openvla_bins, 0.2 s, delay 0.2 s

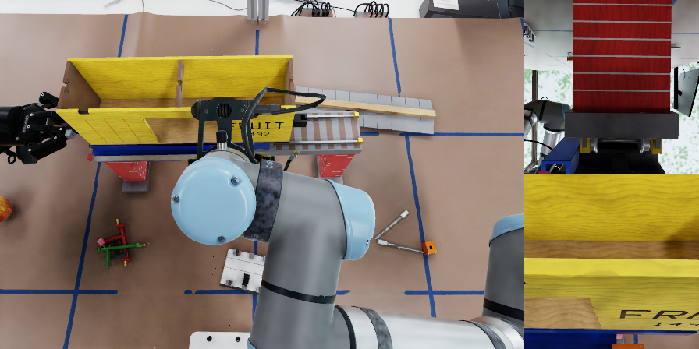R -49 -27 605, -2 -17 99, 100 -3 1, 27. L -339 -96 643, 100 -3 1, -3 -94 35, 21. Camera 806, 1 -35 -94

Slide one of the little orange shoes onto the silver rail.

124 128 128 128 127 128 122 128 128 128 128 128 128 0
